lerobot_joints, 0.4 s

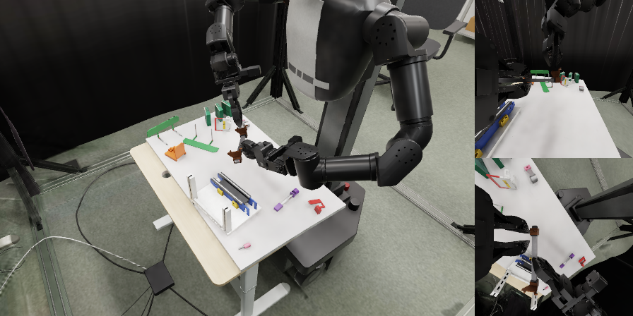R joints -10 -75 45 -133 22 -3 58, 229 -168 192, -4 39 -92, 64 72 27, 17. L joints -16 39 -55 -95 -66 -34 -2, 277 -83 157, 8 -92 -38, -9 37 -92, 10. Camera 788 645 964, -40 -59 -70, -83 56 0
{"right_j1.pos": -10.0, "right_j2.pos": -75.4, "right_j3.pos": 44.7, "right_j4.pos": -133.3, "right_j5.pos": 22.5, "right_j6.pos": -2.7, "right_j7.pos": 58.0, "right_grip.pos": 19, "left_j1.pos": -16.5, "left_j2.pos": 38.7, "left_j3.pos": -55.5, "left_j4.pos": -94.6, "left_j5.pos": -66.1, "left_j6.pos": -33.9, "left_j7.pos": -2.1, "left_grip.pos": 11}

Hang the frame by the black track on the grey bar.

{"right_j1.pos": -7.0, "right_j2.pos": -71.5, "right_j3.pos": 47.5, "right_j4.pos": -141.0, "right_j5.pos": 41.9, "right_j6.pos": 11.2, "right_j7.pos": 54.6, "right_grip.pos": 18, "left_j1.pos": -17.4, "left_j2.pos": 38.0, "left_j3.pos": -54.0, "left_j4.pos": -91.2, "left_j5.pos": -52.5, "left_j6.pos": -35.5, "left_j7.pos": -11.7, "left_grip.pos": 0}
